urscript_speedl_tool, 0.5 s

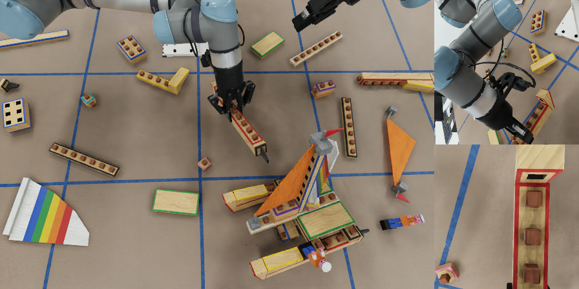R 86 708 413, 20 91 -35, 90 -3 42, 32. L 221 493 548, -76 58 -28, 39 77 51, 53. Camera 816, 4 91 41, 100 -5 0

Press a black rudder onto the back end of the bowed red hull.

speedl(in_tool([0.038, 0.070, 0.102, 0.25, 0.57, 0.90]), a=5) # right
rq_move(254) # right
speedl(in_tool([0.000, 0.000, 0.000, 0.00, 0.00, 0.00]), a=5) # left
rq_move(99) # left
